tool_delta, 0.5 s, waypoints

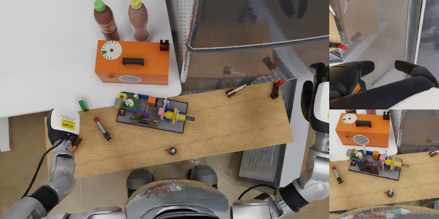R 374 610 220, 1 60 80, -4 -80 60, 35, tips -19 97 190, -19 146 197, -18 100 111, -38 101 108, -57 106 101. L -344 864 116, -36 93 3, 7 0 100, 14, tips 10 106 187, 11 136 192, 12 102 112, 31 108 109, 49 113 101. Camera 891, 0 98 21, 100 0 0

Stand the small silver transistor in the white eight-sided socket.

R500500500500500500504t500501500i500500500m500500500r500500500l500500500 L500505501466502533486t500499500m500500500
